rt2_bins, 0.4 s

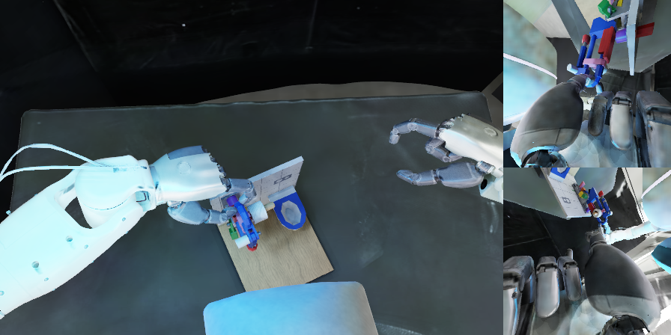R 424 -214 340, 4 78 -63, -97 -13 -22, 46, tips -47 -68 201, -42 -121 200, -20 -77 98, -1 -80 91, 17 -86 81. L 366 59 301, -18 -53 -83, 67 -68 29, 10, tips -41 88 191, -41 106 191, -20 75 101, 1 78 94, 18 84 83. Camera 176 51 1037, 33 -2 -94, -6 -100 0

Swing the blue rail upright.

0 128 128 128 128 128 128 126 128 128 128 128 128 128 128 128 128 128 128 128 128 128 128 128 128 129 128 128 128 180 125 123 131 126 133 130 128 128 128 128 128 128 128 128 128
